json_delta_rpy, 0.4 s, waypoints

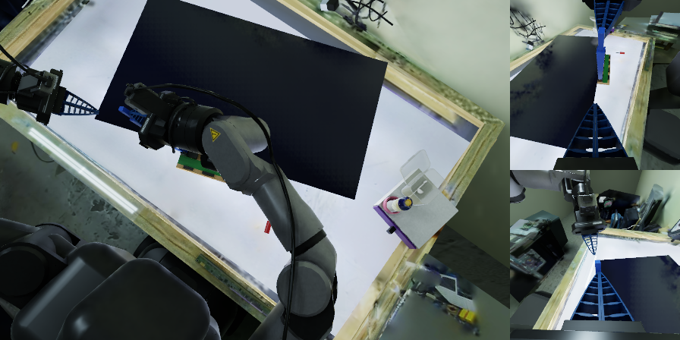R 318 278 253, -22 85 -47, 97 25 0, 0. L 271 396 186, 41 -75 -53, -88 -48 1, 0. Camera 249 -66 927, 18 9 -98, 60 -80 4

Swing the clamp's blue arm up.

{"right": {"position": {"x": 2.2, "y": -42.2, "z": -14.9}, "rotation": {"roll": 0.1, "pitch": 0.1, "yaw": 0.0}}, "left": {"position": {"x": -0.2, "y": -0.1, "z": 0.0}, "rotation": {"roll": 0.0, "pitch": -0.1, "yaw": 0.0}}}
